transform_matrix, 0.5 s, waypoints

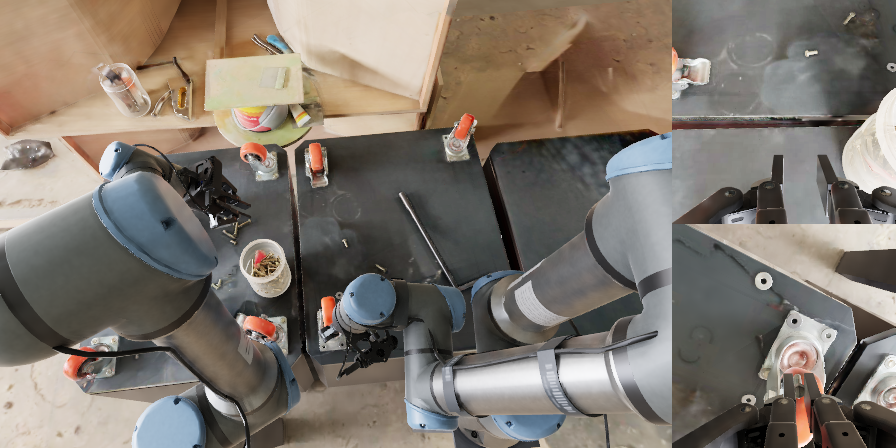R 189 -7 122, 8 13 -99, -45 89 8, 9. L 470 197 165, 0 -61 -79, -100 0 0, 25. Camera -16 11 1074, 43 -3 -90, -10 -100 -2
right matrix: -0.889 -0.451 0.081 0.189 -0.440 0.889 0.129 -0.007 -0.130 0.078 -0.988 0.122; gripper: 0.009
left matrix: -0.001 -1.000 -0.002 0.470 -0.790 0.002 -0.613 0.197 0.613 0.001 -0.790 0.165; gripper: 0.025

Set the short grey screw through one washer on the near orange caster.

right matrix: -0.854 -0.504 0.129 0.166 -0.497 0.864 0.086 -0.004 -0.155 0.009 -0.988 0.097; gripper: 0.000
left matrix: -0.002 -1.000 -0.002 0.470 -0.790 0.003 -0.613 0.197 0.613 0.000 -0.790 0.165
